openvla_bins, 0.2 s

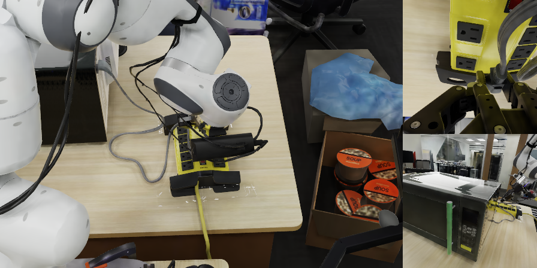R 2 -26 1384, -15 15 98, -98 13 -17, 24. Camera 1087, 0 -68 -74

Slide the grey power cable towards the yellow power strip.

130 123 126 98 128 125 1
